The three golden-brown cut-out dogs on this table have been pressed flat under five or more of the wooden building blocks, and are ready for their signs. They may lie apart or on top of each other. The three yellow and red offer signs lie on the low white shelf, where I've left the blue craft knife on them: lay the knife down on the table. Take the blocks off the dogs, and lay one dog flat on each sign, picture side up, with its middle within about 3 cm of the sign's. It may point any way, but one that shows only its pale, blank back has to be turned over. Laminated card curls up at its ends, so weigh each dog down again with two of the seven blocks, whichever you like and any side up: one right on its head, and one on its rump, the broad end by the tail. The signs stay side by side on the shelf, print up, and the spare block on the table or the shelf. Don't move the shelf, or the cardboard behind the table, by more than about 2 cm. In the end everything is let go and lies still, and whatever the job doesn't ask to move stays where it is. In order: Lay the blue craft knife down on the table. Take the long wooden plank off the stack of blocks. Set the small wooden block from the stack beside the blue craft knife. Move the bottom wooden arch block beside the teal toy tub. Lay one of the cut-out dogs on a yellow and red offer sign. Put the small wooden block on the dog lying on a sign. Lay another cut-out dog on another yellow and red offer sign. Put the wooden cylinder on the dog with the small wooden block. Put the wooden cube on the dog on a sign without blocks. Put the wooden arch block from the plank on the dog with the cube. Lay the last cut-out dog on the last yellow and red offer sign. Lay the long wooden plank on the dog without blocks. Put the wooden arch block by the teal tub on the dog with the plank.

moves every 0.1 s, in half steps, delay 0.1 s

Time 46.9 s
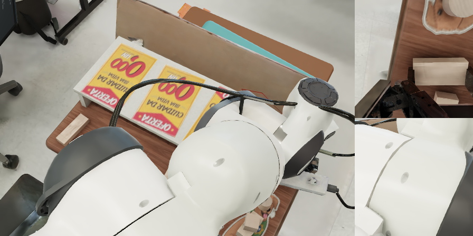C559 R557740356500600499404500528060e487609286

R515508518
R515502518
R515500518
R514500516
R514500516
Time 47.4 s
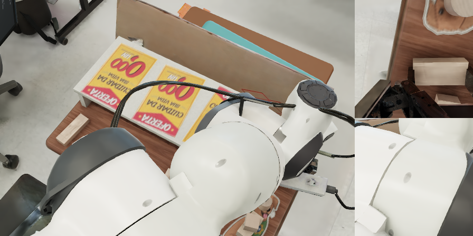C559 R558741356500600499404500527060e488610287

R512500513502496500526
R507502509500496500526
R503502504500498502526
R500500500500500502520
R498500498498500502511
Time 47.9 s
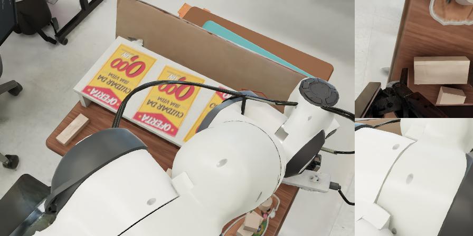C559 R560741359501600500403501526082e488611288

R495498497
R494498497
R494498497
R495496497
R496496499
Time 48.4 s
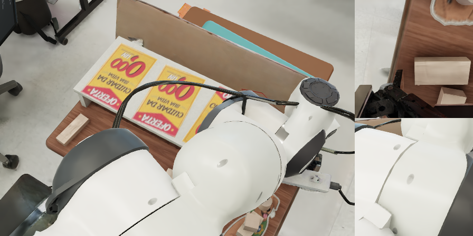C559 R559741358500600500403500526085e488612288

R498496498
R498496500
hold
hold
hold
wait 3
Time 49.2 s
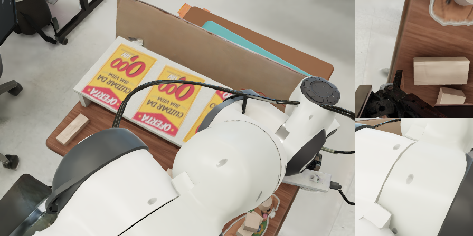C559 R559741358500600499403500526085e488610287

R498470498
R498442498500496500500
R488398500500488500500
R474364500502480500500
R433362497502476500500
R398374490500472502500
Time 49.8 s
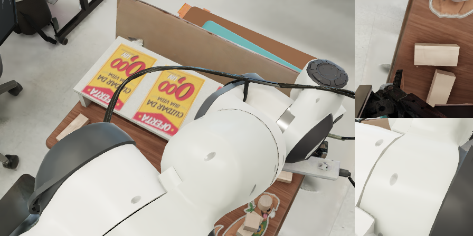C559 R559725361501600500402501519085e484604286

R376418481500474502500
R372456477498478502500
R377484474498480500500
R408498476500486500500
R415502481504486497500
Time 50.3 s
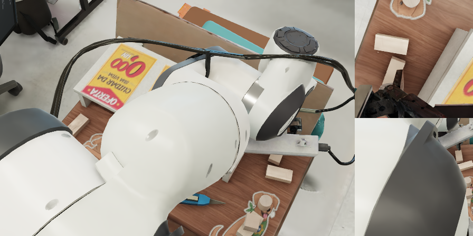C559 R538714361498600498400498505085e473590282

R416502487505484495500
R406502491505482495500
R420500491505486495500
R416496493505486495500
R414496494505484495500
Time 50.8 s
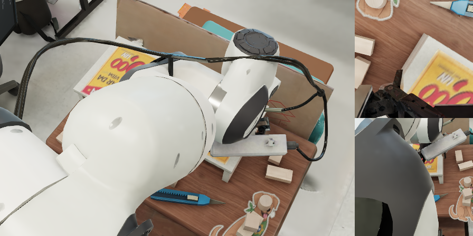C559 R523714360498600497400498496085e467584280

R404496495505482495500
R421496497505486495500
R417496495505486495500
R415496495507484495500
R405498497507482495500
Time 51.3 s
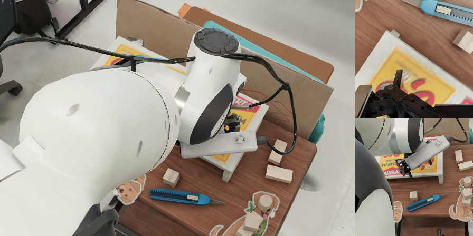C559 R508714361498600497401497486085e461580279

R421498497505486495500
R419496497505486495500
R417496497505484495500
R407496499507484495500
R423496496507486495500
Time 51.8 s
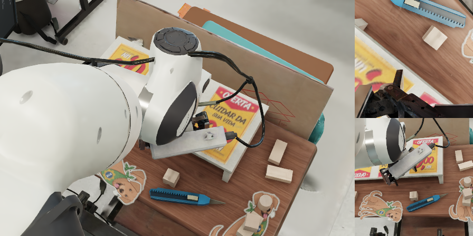C559 R490714361498600497403497476085e454576278

R421496497507486495500
R419496495507484495500
R409498498505482495500
R423498498505484495500
R423506498505484495500
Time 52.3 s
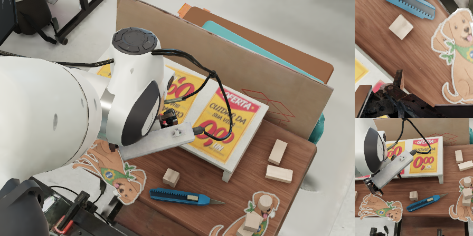C559 R476714362498600497405497467085e448574277

R421516499507486495500
R417522499507484495500
R429522498507488495500
R449532499507490495500
R470538500507492493500
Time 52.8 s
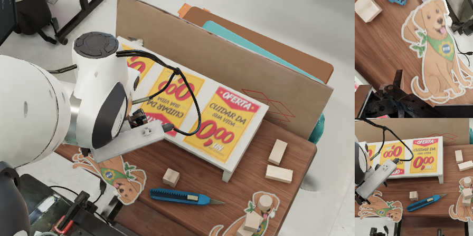C559 R463718361497600497409496459085e445574279

R484542500507492493500
R486546504505492495500
R487544506506494497500
R487538510506496499500
R487534512508496499500
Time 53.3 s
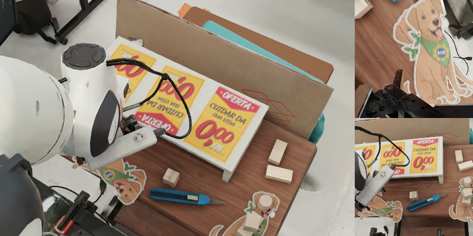C559 R461724360499600497411498455085e447575281

R487528512508496499500
R488528514508496497500
R487526512508496497500
R488522514508498497500
R490516514508498499500
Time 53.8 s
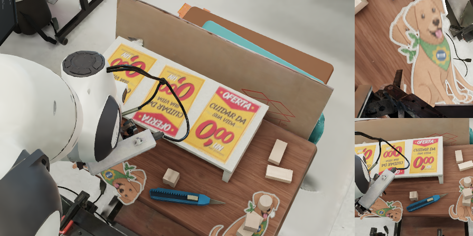C559 R460727360500600497412498452085e450577283

R492510513508498499500
R494508513508500499500
R494506513508500499500
R494506513508500499500
R493506509
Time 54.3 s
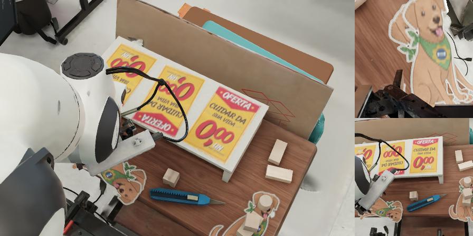C559 R459728361500600499412499452085e450578284

R494506503
R496504499
hold
hold
R504498497
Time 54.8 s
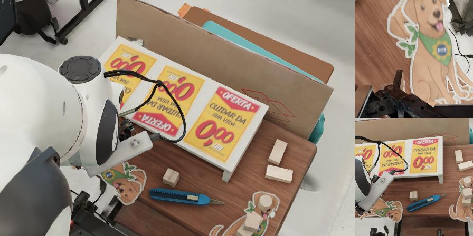C559 R458729362499600500412500452085e451578284

R504498497
R504496497
R504496499
R504496499
R502496500
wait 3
R500518500
R498536498
R498550498
R492556501
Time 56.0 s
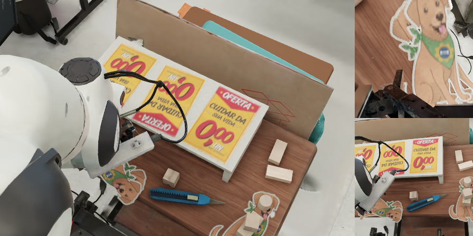C559 R460731361501600501412501452085e452579285

R488556504
R489550508
R491542511
R494536513
R496534515
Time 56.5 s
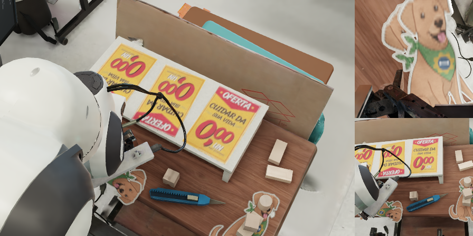C559 R459737360500600501412500452085e455582289

R498534516
R498532516
R498528514
R498524514
R498520514
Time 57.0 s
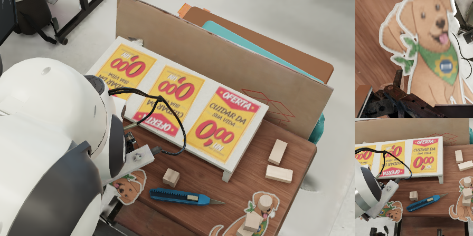C559 R459740360500600501412500452085e456584291

R498516514
R498516514
R498516512
R497514510
R497512508
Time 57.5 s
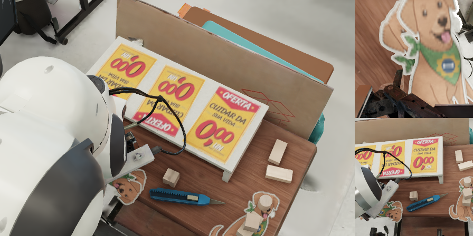C559 R458741361500600500412500452085e456585292

R499506504498500500465
R500502502500500500465
R502498500500500500468
R501498496500500498477
R497502492498500500485
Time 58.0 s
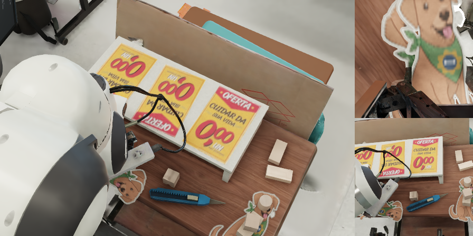C559 R459742362500600501412500452066e457586293

R497502492498500500485
R497502492498500500485
R497502492
R497502492
R497502492
R497502492
R497502492
R497502492
R497502492
R497502492
R497486492
R497472492
R497432492
R499396494
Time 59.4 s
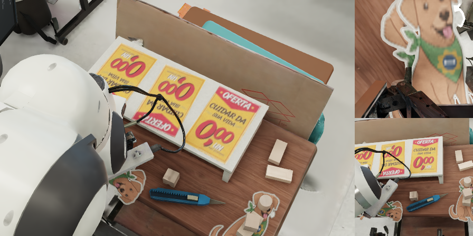C559 R456740361499600499412498453066e454583290

R510354501
R520326499
R522360495503498494490
R523366491503512492490
R519370489501528494490
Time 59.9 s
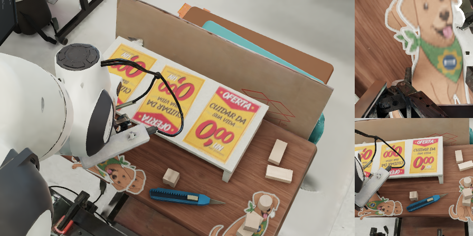C559 R457718362498600499410498457066e444574279

R540374501501540496490
R566374513501544496490
R588402526503544495490
R600432537504544497490
R592460538504540501490
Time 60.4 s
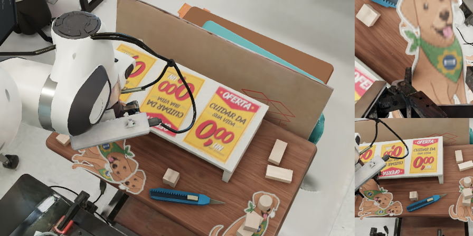C559 R466703363501600499402501480066e436570272

R593476542502538502490
R597486547502538502490
R592488550500534502490
R596488552502536502490
R600486555502538502490
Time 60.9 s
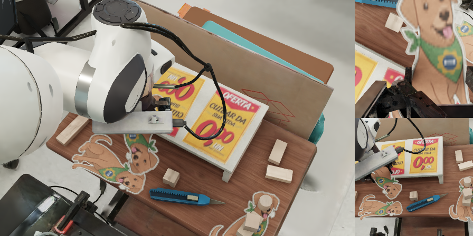C559 R480702367500600499400501504066e443572275

R596486552502534502490
R600484551502536500490
R604484552502536500490
R598484551502534500490
R600484553502534500490
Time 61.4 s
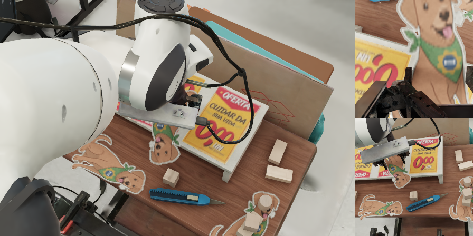C559 R496702373500600500404500527066e453577279

R602486555502536500490
R596484552500534500490
R598490553500536500490
R600496555502538500490
R594498552502534500490
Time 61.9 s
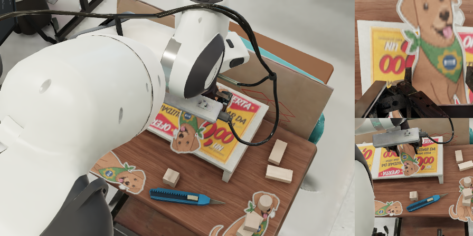C559 R511703378500600499413500549066e461583284

R581524545502536500490
R568542539500536500490
R555550535500534498490
R543550533502528498490
R535540532503524495490
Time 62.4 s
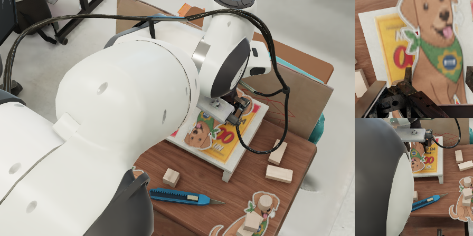C559 R520712381498600497425500566066e468590290

R530530530505520495490
R530518528507516495490
R530510526507514495490
R530500526507510495490
R530498524507506495490
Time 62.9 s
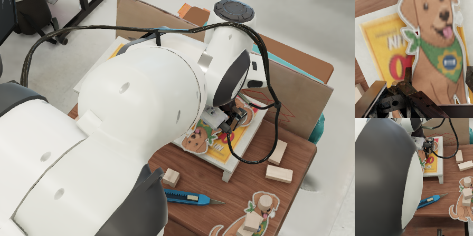C559 R520720381497600497432501574066e471595293

R528498525507502493490
R528500525507502493490
R528502525507500495490
R525502523505500495490
R527498523505500495490
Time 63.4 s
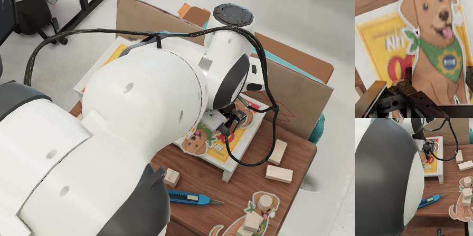C559 R520722382498600497433501574066e471596294

R527498523505500495490
R525498523505500495490
R525498523505500495490
R525498523505500495490
R523498519506502497490
R518498514506502497516
